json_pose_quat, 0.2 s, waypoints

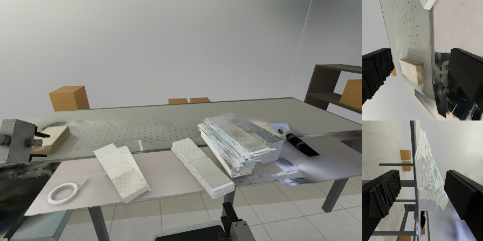R 527 -159 17, 99 11 0, 0 0 100, 60. L 716 571 177, 77 1 -64, -64 -3 -77, 72. Base. Head 0 25. Camera 115 0 569, 91 0 -42, 0 -100 0
{"right": {"position": [0.527, -0.159, 0.017], "rotation": [0.470, 0.473, 0.528, 0.527], "gripper": 0.060}, "left": {"position": [0.716, 0.571, 0.177], "rotation": [0.302, -0.651, 0.629, -0.301], "gripper": 0.072}, "base": [0.000, 0.000, 0.000], "head": [0.000, 0.431]}

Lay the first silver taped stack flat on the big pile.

{"right": {"position": [0.528, -0.160, 0.016], "rotation": [0.470, 0.475, 0.527, 0.524]}, "left": {"position": [0.716, 0.570, 0.177], "rotation": [0.300, -0.651, 0.629, -0.302]}, "base": [0.010, 0.002, -0.004]}
